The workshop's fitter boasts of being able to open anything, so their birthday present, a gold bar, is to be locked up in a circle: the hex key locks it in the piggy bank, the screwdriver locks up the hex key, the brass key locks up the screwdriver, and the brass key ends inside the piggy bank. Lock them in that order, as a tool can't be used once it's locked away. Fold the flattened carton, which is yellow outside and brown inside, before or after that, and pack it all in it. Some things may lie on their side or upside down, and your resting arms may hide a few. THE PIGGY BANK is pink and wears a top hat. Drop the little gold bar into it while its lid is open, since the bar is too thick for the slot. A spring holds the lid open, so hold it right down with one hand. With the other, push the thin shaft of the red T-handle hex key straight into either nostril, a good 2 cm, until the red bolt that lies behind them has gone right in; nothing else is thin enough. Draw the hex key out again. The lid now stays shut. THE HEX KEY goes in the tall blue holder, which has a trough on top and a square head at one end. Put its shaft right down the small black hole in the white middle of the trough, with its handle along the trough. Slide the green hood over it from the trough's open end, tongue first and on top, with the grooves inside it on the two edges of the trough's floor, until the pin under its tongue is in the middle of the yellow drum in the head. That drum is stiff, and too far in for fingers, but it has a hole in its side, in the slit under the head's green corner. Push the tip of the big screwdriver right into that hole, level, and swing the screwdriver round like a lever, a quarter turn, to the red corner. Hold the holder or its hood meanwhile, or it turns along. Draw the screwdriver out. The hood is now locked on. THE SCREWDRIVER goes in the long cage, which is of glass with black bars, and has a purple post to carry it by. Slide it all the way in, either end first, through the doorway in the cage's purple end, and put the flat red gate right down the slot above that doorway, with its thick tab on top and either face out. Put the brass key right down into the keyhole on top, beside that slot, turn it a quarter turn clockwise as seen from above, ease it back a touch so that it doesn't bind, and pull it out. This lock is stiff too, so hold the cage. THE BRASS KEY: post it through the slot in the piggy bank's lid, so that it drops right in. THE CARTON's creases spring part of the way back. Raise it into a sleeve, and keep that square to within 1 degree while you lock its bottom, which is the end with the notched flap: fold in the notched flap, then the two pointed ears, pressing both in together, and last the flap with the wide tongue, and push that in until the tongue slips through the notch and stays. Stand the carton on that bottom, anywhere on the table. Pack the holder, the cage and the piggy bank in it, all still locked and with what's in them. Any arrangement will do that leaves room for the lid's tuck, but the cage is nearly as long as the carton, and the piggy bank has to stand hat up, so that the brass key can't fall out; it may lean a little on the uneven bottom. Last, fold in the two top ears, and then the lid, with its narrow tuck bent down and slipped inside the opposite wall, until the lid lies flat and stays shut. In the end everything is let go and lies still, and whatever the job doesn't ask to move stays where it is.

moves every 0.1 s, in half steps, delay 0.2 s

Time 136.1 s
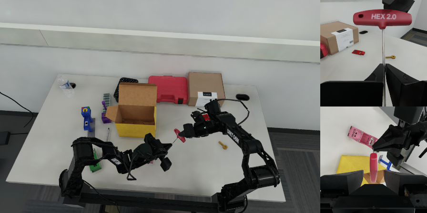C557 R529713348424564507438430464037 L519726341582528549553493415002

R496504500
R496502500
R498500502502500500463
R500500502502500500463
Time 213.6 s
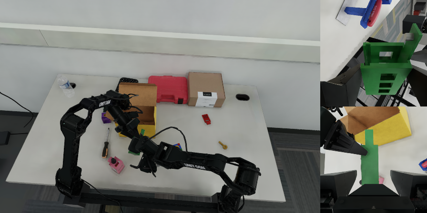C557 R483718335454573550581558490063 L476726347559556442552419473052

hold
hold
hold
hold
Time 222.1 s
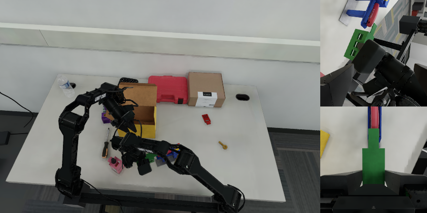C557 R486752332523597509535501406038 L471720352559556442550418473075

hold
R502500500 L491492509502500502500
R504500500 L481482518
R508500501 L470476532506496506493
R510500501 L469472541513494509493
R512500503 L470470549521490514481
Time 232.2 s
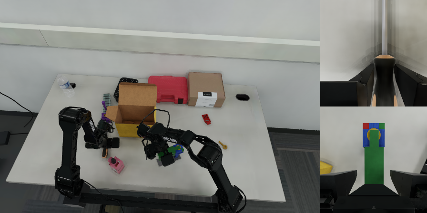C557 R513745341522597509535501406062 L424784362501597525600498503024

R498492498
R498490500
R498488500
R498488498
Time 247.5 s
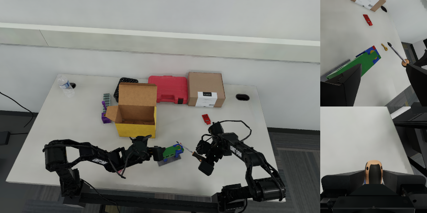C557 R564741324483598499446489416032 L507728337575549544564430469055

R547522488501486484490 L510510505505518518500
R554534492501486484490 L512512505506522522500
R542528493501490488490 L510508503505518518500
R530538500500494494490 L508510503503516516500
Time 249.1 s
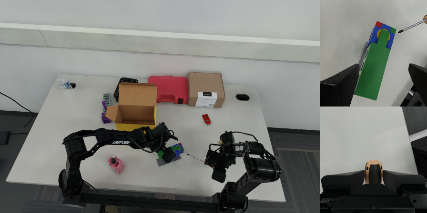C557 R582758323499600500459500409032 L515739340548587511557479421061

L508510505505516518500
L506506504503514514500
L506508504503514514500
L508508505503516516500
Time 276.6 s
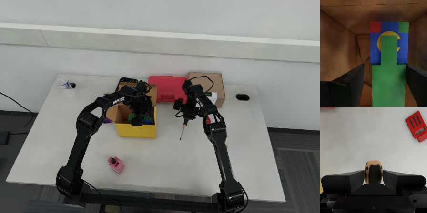C557 R547758402498600498595501468032 L481747390526597497493498400047

hold
L498494500
L498488500
L496474500
L494464500
L492452501
L494442500
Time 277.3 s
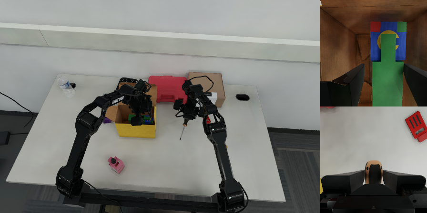C557 R547758402498600498595501468032 L480742390526597497494498400047

L480446506500496500500
L463450513500492500500
L443470519500490500500
L434482523500488500500
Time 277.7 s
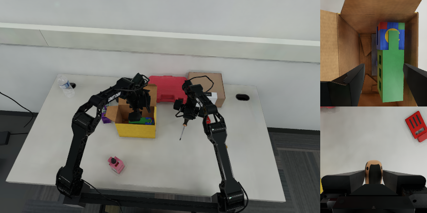C557 R547758402498600498595501468032 L476733391526597497496498400047

L437492521500490500500
L435494519500488500500
L433496515500488500500
L429500516500488500500
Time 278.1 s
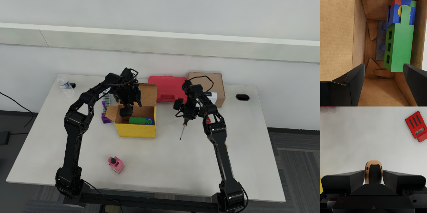C557 R547758402498600498595501468032 L464730395526597499504498400047

L453500512500492500500
L452500508500492500500
L442498507500490500500
L425498510500486500500
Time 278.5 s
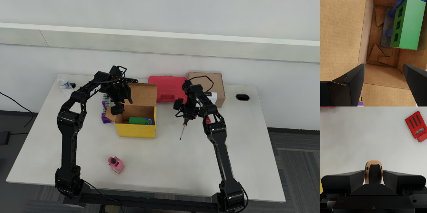C557 R547758402498600498595501468032 L453730398526597501511498401047

L452498508500492500500
L454500502500492500500
L442500501500488500500
L424500502500486500500
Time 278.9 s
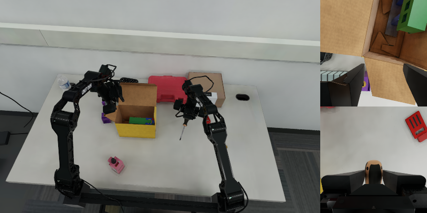C557 R547758402498600498595501468032 L439729399525597503519498402047

L454498502500492500500
L459504511500492500500
L447514520500490500500
L445512520500490500500
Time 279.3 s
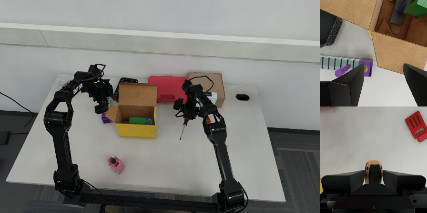C557 R547758402498600498595501468032 L431729400525597505525498403047

L460522533500492500500
L470534547500492500500
L472536548500492500500
L477536544500492500500
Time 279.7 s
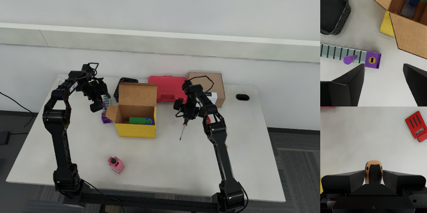C557 R547758402498600498595501468032 L421734407525597506532498405047

L485532541
L487532533500496500500
L486526527
L490518521500496500500
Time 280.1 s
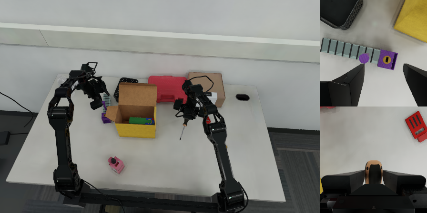C557 R547758402498600498595501468032 L417741414524597508536498407047

L493516515
L495512512
L495512512
L497510510
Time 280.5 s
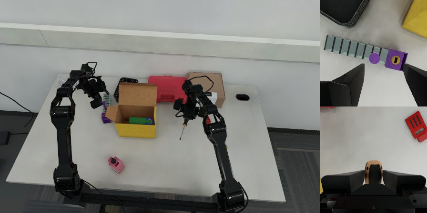C557 R547758402498600498595501468032 L416745418524597508537498407047

L499510508500498500500
L496508506
L495508508
L495506508
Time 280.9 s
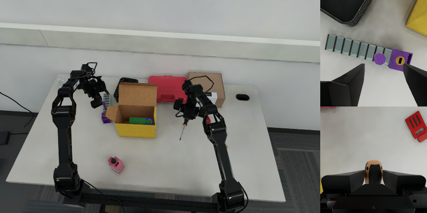C557 R547758402498600498595501468032 L415747419524597508538498407047

L498504504
hold
hold
hold
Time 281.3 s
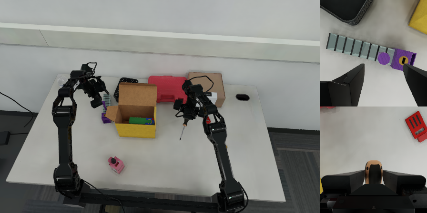C557 R547758402498600498595501468032 L414748420524597508538498407047

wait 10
L502510500
L504520500500498500500
L504528502
L506528500
L506524500
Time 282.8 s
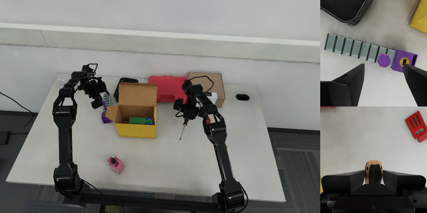C557 R547758402498600498595501468032 L415751421524597508539498408047

L504516502
L504514500
L502510502
L504512500
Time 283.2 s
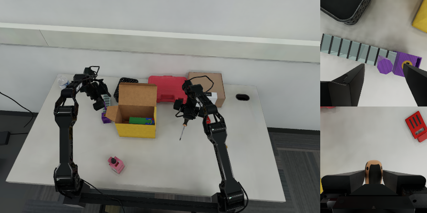C557 R547758402498600498595501468032 L416754421524597508539498408047

L504512500
L502508500
L500506500
L500506500
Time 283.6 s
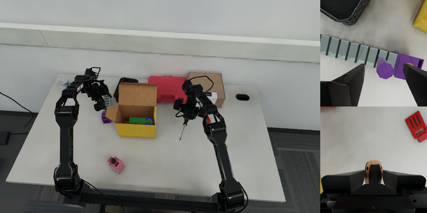C557 R547758402498600498595501468032 L416757421524597508538498408047

L500506500498498500460
L500502500498498500460
L502500500500500500465
L502500500500500500482
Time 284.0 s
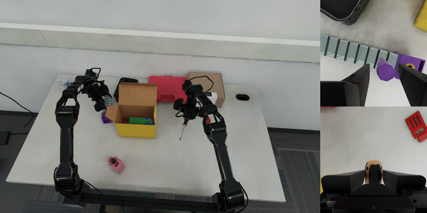C557 R547758402498600498595501468032 L416757421524597508539498408019

L500500500500500500482
L500500500500500500482
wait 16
L494484496500498500490
L487470491500496500490
L476454482500490500490
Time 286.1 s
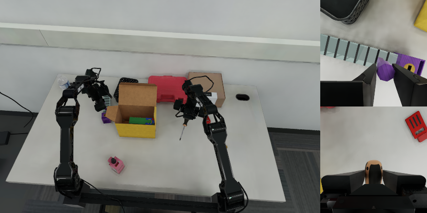C557 R547758402498600498595501468032 L416757420524597507539497408019

L470444474500486500490
L470456478500488500490
L477466464500486500490
L480470447500480498490
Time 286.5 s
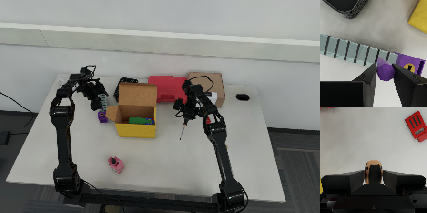C557 R547758402498600498595501468032 L411748416523597509547497412019

L482474451500480498490
L492486448500480500490
L501494438500478500490
L502500430500476500490
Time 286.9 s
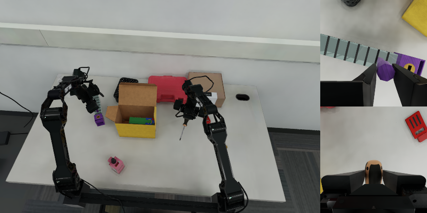C557 R547758402498600498595501468032 L408743406522597511557496418019

L506502429500474498490
R502502498 L511502431502474500490
L515502433502476500490
R507506491500508500490 L523500436500474498490
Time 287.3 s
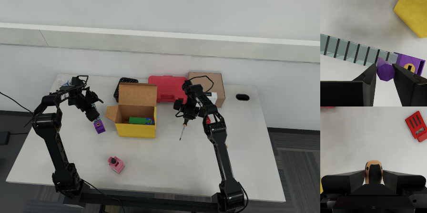C557 R547758401498600498595501468032 L410743391520597514570496429019

R515508489502512500490 L533496441500472498490
R517514489500514500490 L536496447502474498490
R523518484500518500490 L543494455502474500490
R526520478500522502490 L551492456500474498490
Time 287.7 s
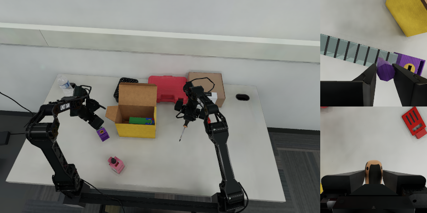C557 R549760400498600498592501462032 L416742379517597518582496443019

R528524474500524502490 L553490460500474498490
R532522475502526500490 L553492456500472498490
R534526471500526500490 L555490458502472498490
R532526473500526500490 L553492456500472498490
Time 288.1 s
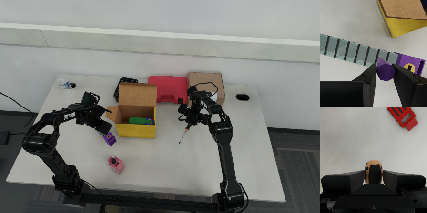C557 R555764394498600498585501448032 L426741370513597520590496458019

R534526473500526500490 L553490458500474498490
R534526471500526500490 L555490458500474500490
R532526471500526502490 L555492460500474500490
R534524473500528502490 L560494469500474498490
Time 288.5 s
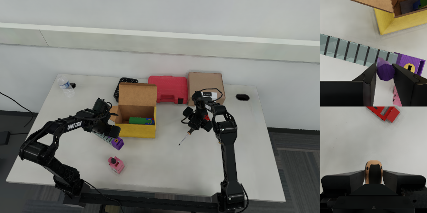C557 R561769389498600499574501433032 L437739361509597523597497475019

R534526471502528500490 L566496477500474498490
R532524473500526500490 L563494483502476498490
R530524474500524500490 L564496493500478498490
R530522476500524500490 L569498505500478498490
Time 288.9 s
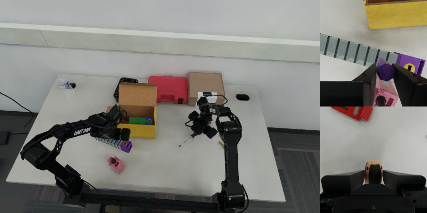C557 R568774384497600500560502420032 L449738355505597524600497493019

R530524472500524500490 L575500510500478498490
R519512486502514500490 L547500506502488498490
R513510489500510500490 L543500507500488498490
R513510489500510500490 L557502510500482500490
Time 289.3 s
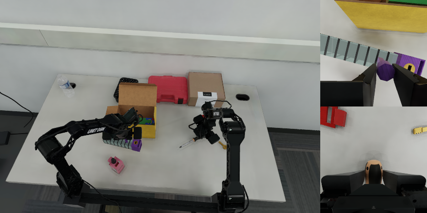C557 R573778379498600501548502412032 L461738356502597525600496506019

R515514483500514502490 L575500512500478500490
R511508489500510500490 L547500508500486498490
R504502498 L544504503500486498490
L558510497500480500490
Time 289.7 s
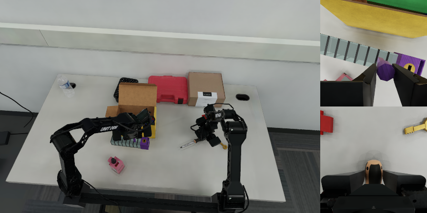C557 R576780377498600501541502409032 L472739357499597524599497517019

L572512494502476498490
L567516489500476498490
L565520483500476498490
L565522479500474498490
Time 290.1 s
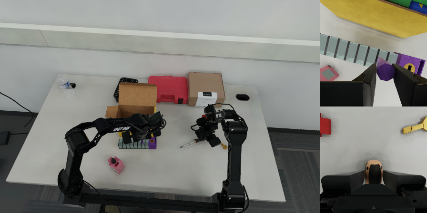C557 R576780377498600501541501409032 L485743355495597524595497532019

L564522475500472498490
L562522477500474500490
L554522478500476500490
L537514485500484500490
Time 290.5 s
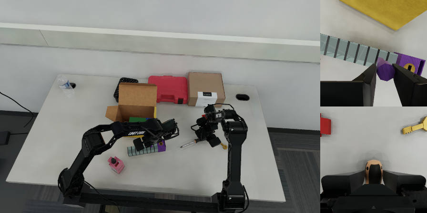C557 R576780377498600501541501409032 L496747351491597523588497548019

L529512490500488500490
L529510492500490498490
L527508490500490498490
L521506492500490500490
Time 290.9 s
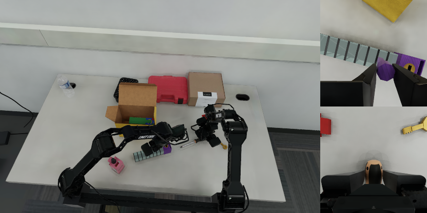C557 R576780377498600501541501409032 L503750348488597522583498555019

L518502497500492500490
L514502495500494498490
L510502497
L512502497500496500490
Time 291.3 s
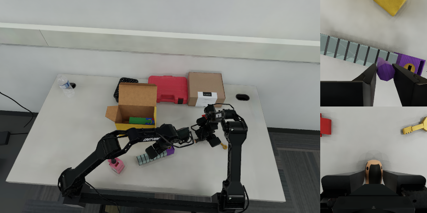C557 R576780377498600501541501409032 L506752347487597521580498560019

L510504497500494500490
L512502497
L510504497500496500490
L506500500
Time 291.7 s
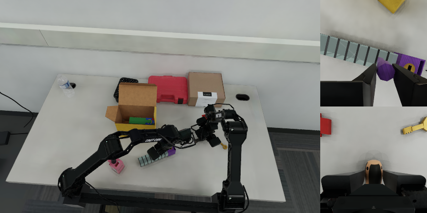C557 R576780377498600501541501409032 L509753346486597521578498562019

hold
hold
L502498502
hold
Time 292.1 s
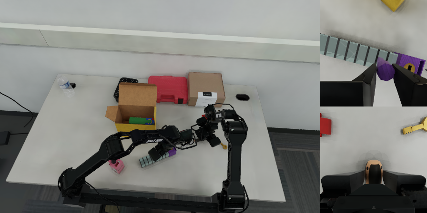C557 R576780377498600501541501409032 L509753346486597521577498563019

hold
hold
hold
hold
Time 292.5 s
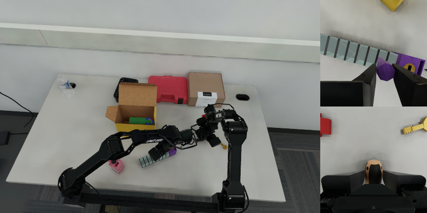C557 R576780376498600501541501409032 L509753346486597521577497563019

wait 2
R496502496 L500506500
R492502497 L500514502
R488504495 L500520502
R484506495 L502520500
R490504497 L502514500
R490504497498498502490 L500508502
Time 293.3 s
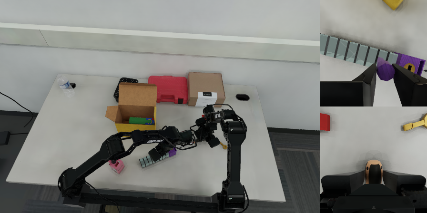C557 R574780376498600500542501409032 L509756346486597521577498563019

R490504497 L500506502
R488502497 L500506500
R492502499
R492502497
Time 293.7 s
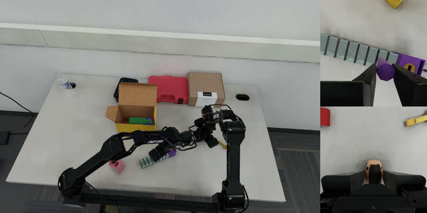C557 R572781375498600500543501410032 L509757346486597521577498563019

R492502497 L500502498
R492502497
R494502500 L498502500500500500523
L498502500502500500523
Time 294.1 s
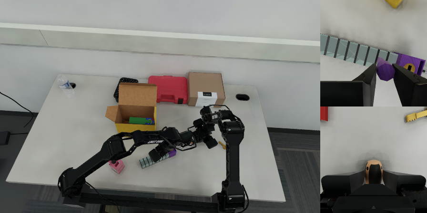C557 R571781374498600500543501410032 L509758346486597521577498563019

L500500500502500500519
hold
hold
hold
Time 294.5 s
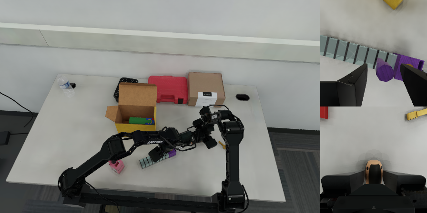C557 R570781374498600500543501410032 L509758346486597522578497563041

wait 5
L500486498
L504472494
L504464494502508498500
L504462494504514496500
L498472498506524494500
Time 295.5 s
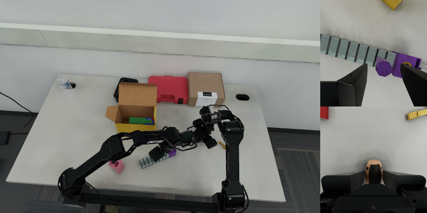C557 R570781375498600500543501409032 L510753345487597522578497562041

L494482502507530491500
L492492507509536491500
L492494507509536491500
L491496507509536491500
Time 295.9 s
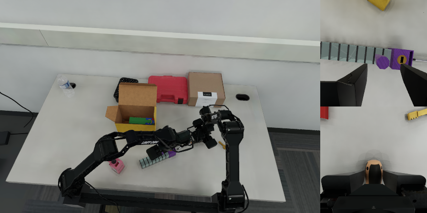C557 R570781375497600500542501409032 L509749345499596528590489542041

L490494505509538491500
L490494505509538491500
L492494505509538491500
L491494507509538491500
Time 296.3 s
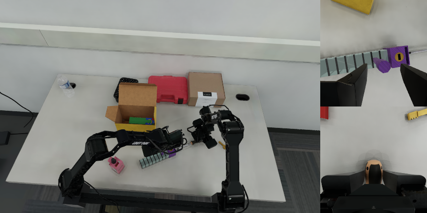C557 R570781375497600500542501409032 L507749346511594531596482520041

L492494507511536491500
L491494507511536491500
L488496505509538491500
L490494503509538491500
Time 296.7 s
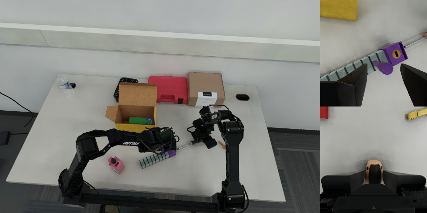C557 R570781375497600500542501409032 L505748347528591532596474491041

L492494505509538491500
L490494505509538491500
L490494503509538491500
L490494505511536491500
